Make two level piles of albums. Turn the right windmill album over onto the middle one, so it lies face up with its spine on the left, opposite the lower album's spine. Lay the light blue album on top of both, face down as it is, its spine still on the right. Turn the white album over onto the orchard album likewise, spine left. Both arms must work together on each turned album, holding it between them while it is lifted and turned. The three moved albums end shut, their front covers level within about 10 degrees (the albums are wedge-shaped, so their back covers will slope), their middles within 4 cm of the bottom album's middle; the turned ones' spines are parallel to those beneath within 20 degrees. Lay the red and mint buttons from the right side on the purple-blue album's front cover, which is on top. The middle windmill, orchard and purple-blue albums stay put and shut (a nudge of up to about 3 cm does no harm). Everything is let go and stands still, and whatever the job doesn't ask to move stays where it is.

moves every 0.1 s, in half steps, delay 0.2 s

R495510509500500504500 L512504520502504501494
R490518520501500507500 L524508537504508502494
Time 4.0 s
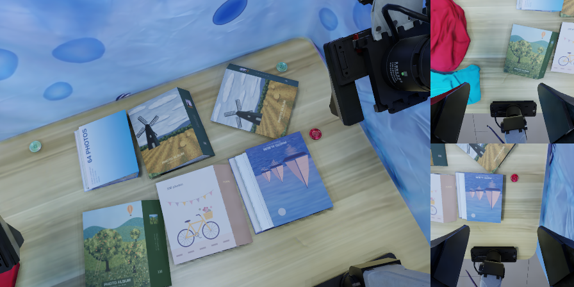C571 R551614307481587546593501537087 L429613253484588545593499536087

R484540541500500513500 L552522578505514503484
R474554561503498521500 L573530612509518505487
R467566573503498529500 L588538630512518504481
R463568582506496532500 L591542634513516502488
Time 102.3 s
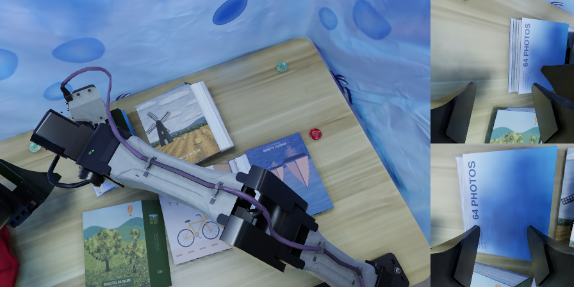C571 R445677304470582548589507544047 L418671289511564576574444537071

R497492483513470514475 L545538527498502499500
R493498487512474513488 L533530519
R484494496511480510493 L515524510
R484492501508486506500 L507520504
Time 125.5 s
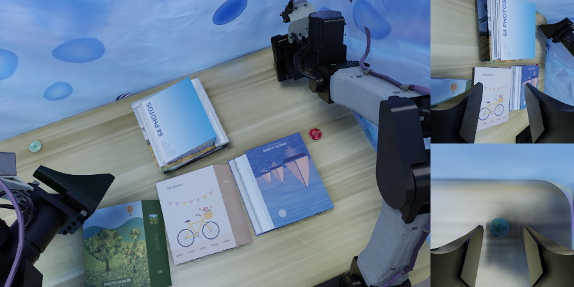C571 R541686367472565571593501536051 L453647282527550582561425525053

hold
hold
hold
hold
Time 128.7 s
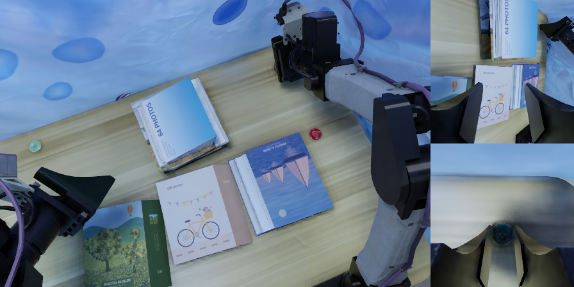C571 R538689366471568567593503538026 L453648281527551582561425526053

R504456509509502500490
R504472506506502501490
R503492504
R502506501
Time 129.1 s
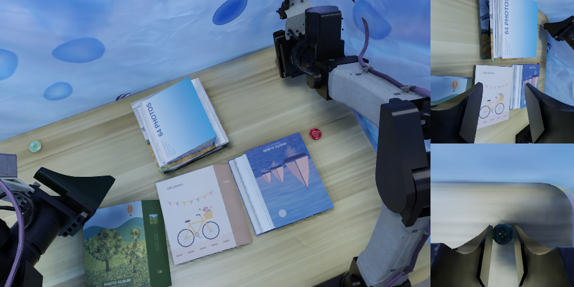C571 R538683367471565570593501537026 L453648281527551582561425526053

R500506500
R500506500
R500506500
R500506500
R500506500
R500506500
R500506500
R500506500
R498506499
R500504500
R500506500
R500504500
R498506499
R498506499
R500506500
R501494480498496499490
R500482460496494498490
R498462411495484497490
R498440364494478495490
R492428334495470493490
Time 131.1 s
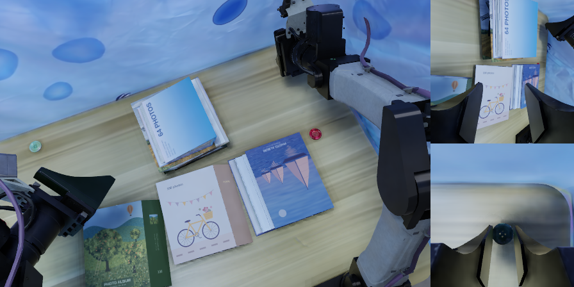C571 R539682365472566570593501537026 L453648281527551582561425526053

R486432329496466494490
R478454323496462494490
R477474316495460493490
R479502312493458492490
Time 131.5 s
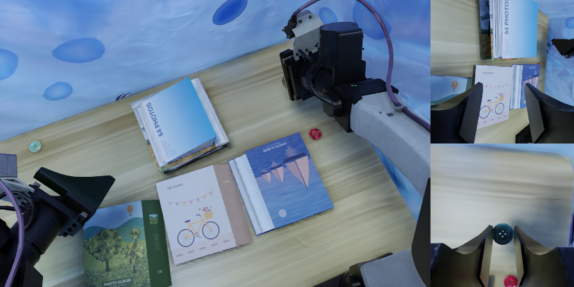C571 R538668340466567566588499547026 L453648281527551582561425526053

R482518316493458492490
R497560335485466490490
R509592354476474490490
R511594404478482491490
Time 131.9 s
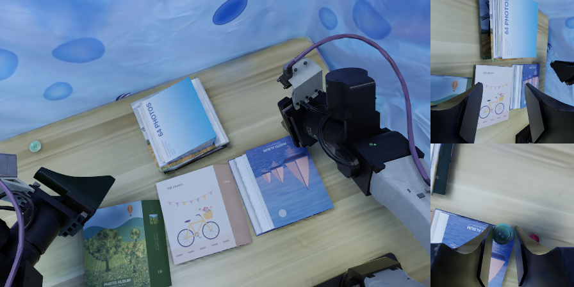C571 R536666317458568560580497560026 L453648281527551582561425526053

R505580442487488495490
R496548473496490498490
R492534485500490500490
R491524491502490501509
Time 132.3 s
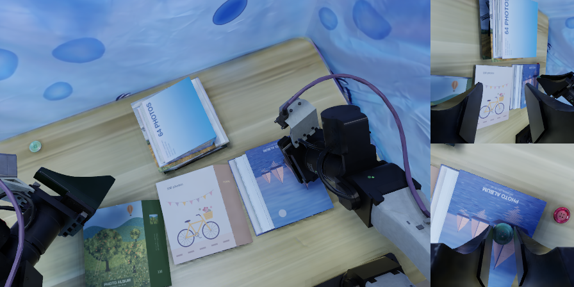C571 R538678303458576550577500564026 L453648281527551582561425526053

R493520492504492502500
R495516488502492501516
R496512487502492501516
R496500487500492500515
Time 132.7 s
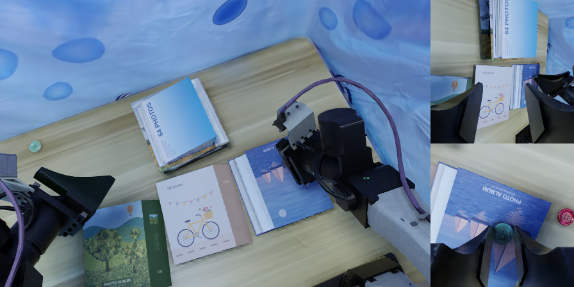C571 R537681304458575550577500564031 L453648281527551582561425526053

R496490487500492500505
R504474493500490500500
R511456501498488499500
R533430537503482499500
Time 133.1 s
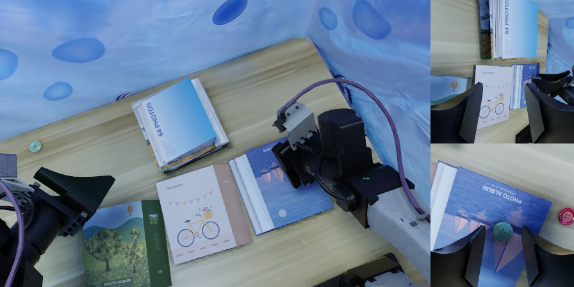C571 R538681303458577549576500565046 L453648281527551582561425526053

R555418564508476497500
R580460577501468494500
R588512570491460491500
R563580535480460494500
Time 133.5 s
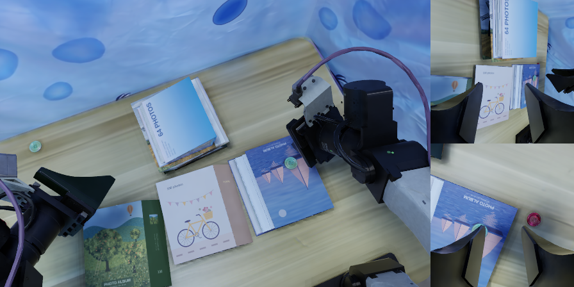C571 R545668314458574553575496566046 L453648281527551582561425526053

R533614506478464500500
R499600484487472504506
R486572484499478506506
R486536488506484505500
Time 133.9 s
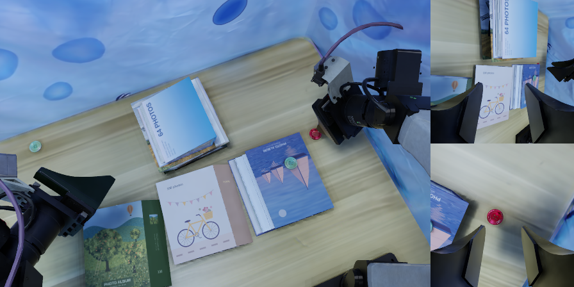C571 R557682323456582538567502574048 L453648281527551582561425526053

R488520489506488505500
R489512490504490506500
R489514486499492506500
R489516481497492505500
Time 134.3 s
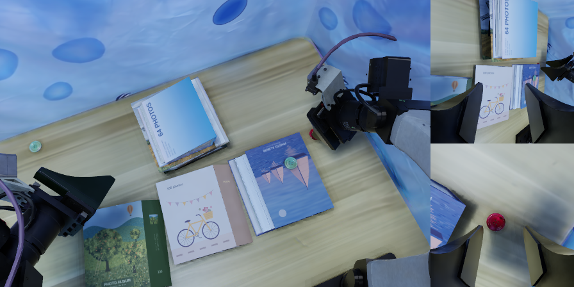C571 R557684324455580539564499576052 L453648281527551582561425526053

R489516478496494507500
R492514480497494505500
R496508487
R497502496
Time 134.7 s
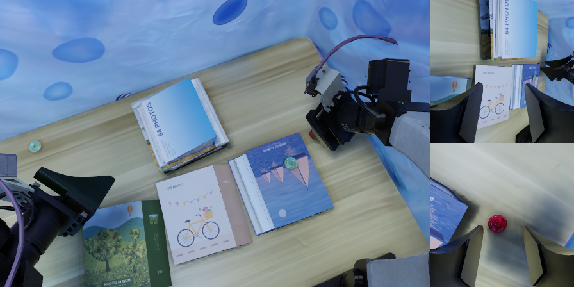C571 R556685322453579538563500578052 L453648281527551582561425526053

hold
hold
hold
hold
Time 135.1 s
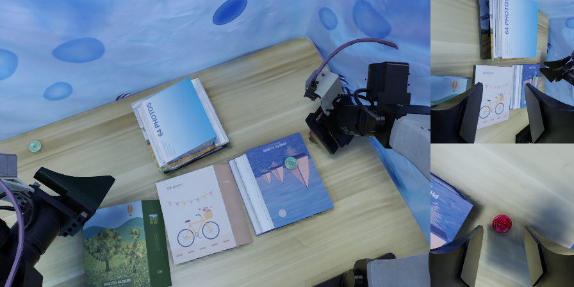C571 R555686321451579537562501579052 L453648281527551582561425526053

R498510499
R496518500
R496522500
R495522502
R498518504500502500495
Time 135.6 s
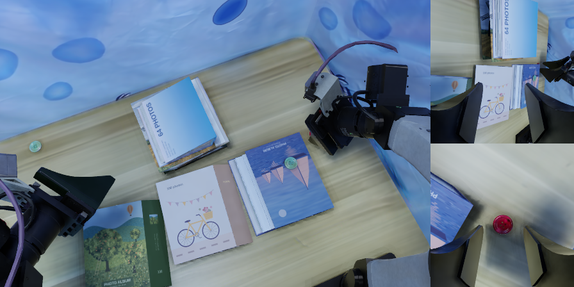C571 R555688321451579537562502579052 L453648281527551582561425526053

R499516502500502500495
R501516498500502500494
R499518493
R498524486495500502492
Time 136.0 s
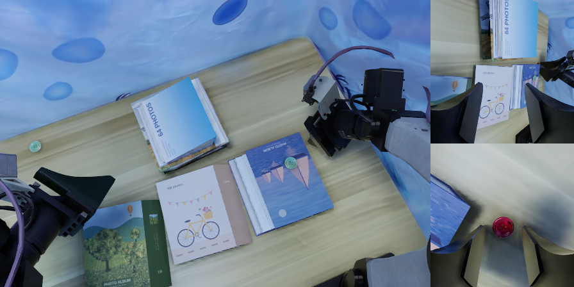C571 R555690321451579538562501579047 L453648281527551582561425526053

R503530481491502500494
R506532479489502499487
R507536477488502496490
R508536475488502496484
